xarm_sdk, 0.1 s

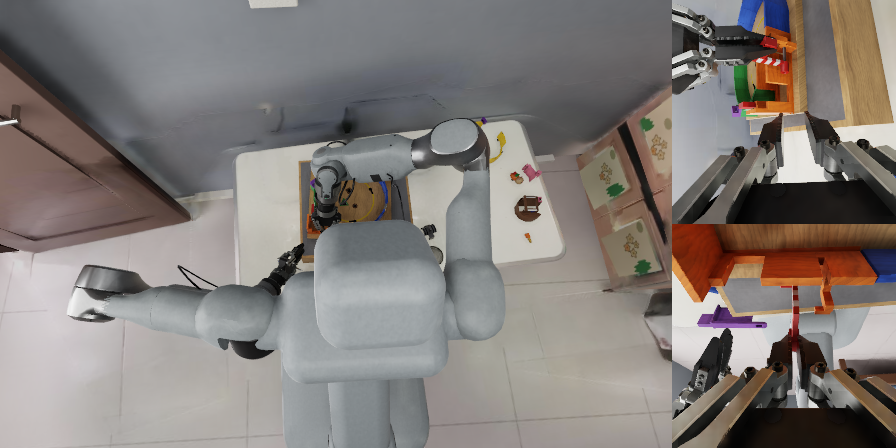R 272 70 157, -51 5 -86, -10 -99 0, 8. L 257 152 141, 75 -48 -46, -52 1 -85, 20. Camera -43 50 1316, 31 -1 -95, -5 -100 0
right.set_servo_cartesian([271.7, 69.7, 156.7, 179.8, 30.6, -5.9])
right.set_gripper_position(71)
left.set_servo_cartesian([256.9, 151.6, 140.8, -118.6, -13.8, -115.2])
left.set_gripper_position(167)

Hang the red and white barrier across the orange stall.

right.set_servo_cartesian([271.4, 66.1, 156.7, 179.8, 30.6, -5.9])
right.set_gripper_position(0)
left.set_servo_cartesian([256.9, 151.8, 140.6, -118.6, -13.8, -115.2])
left.set_gripper_position(175)
